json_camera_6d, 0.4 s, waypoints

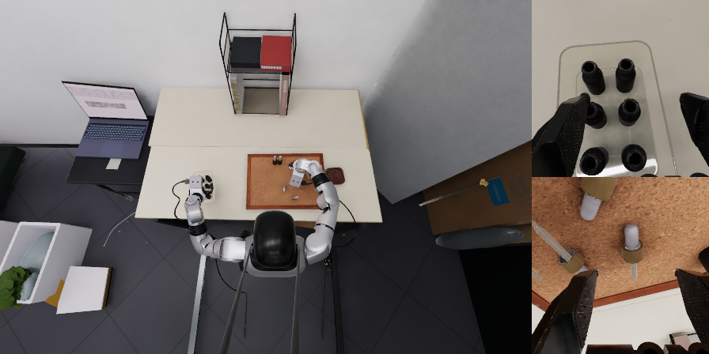R 152 -43 1061, -1 5 100, -96 -28 0, 58. L -288 34 1007, 2 -49 87, 100 1 -2, 66. Camera 1045, -1 -36 -93
{"right": {"position": [0.152, -0.043, 1.061], "rotation": [-0.279, 0.959, -0.050, -0.960, -0.279, 0.001], "gripper": 0.058}, "left": {"position": [-0.288, 0.034, 1.007], "rotation": [-0.002, -0.871, -0.491, 1.000, 0.010, -0.022], "gripper": 0.066}}

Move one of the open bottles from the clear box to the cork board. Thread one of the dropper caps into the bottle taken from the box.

{"right": {"position": [0.151, -0.052, 1.062], "rotation": [-0.144, 0.990, -0.007, -0.987, -0.143, 0.072], "gripper": 0.057}, "left": {"position": [-0.287, 0.034, 1.007], "rotation": [-0.002, -0.870, -0.492, 1.000, 0.011, -0.022], "gripper": 0.066}}
